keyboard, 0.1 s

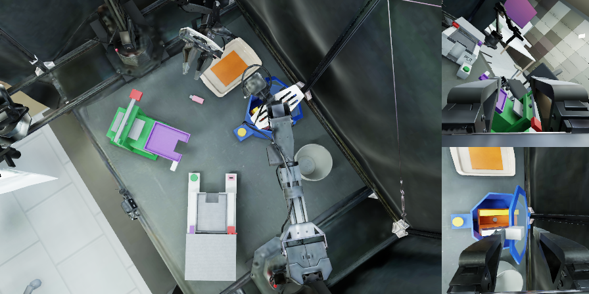R 175 1012 305, 8 83 54, 76 -40 51, 41. L -75 1028 387, -26 1 -97, -69 -70 18, 36. Camera 1283, 1 99 16, 100 -1 0

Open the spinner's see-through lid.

R> d9 r6 w6 i1 q1 j2 x1
